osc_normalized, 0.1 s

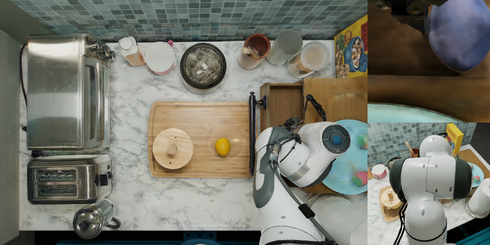R 480 -307 56, -3 -1 -100, 100 0 -3, 67. Camera 507 22 1051, 4 4 -100, -1 -100 -4

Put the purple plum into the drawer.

[0.001, 0.001, -0.017, 0.003, 0.003, 0.000, 0.36]
